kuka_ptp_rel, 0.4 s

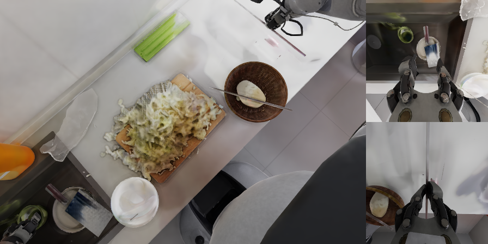R joints -116 21 89 -85 18 -5 38, 402 -553 298, 30 0 -96, 4 -100 2, 5. L joints 47 -13 -47 -94 8 12 -59, 449 466 332, 37 0 -93, 0 -100 0, 48. Camera 247 28 1064, 14 -14 -98, -69 -72 0

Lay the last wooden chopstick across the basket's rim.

R: PTP_REL {A1 27.11, A2 5.84, A3 -26.96, A4 -24.39, A5 -6.89, A6 0.68, A7 -5.82}
R: GRIP(0.0)
L: GRIP(48.5)
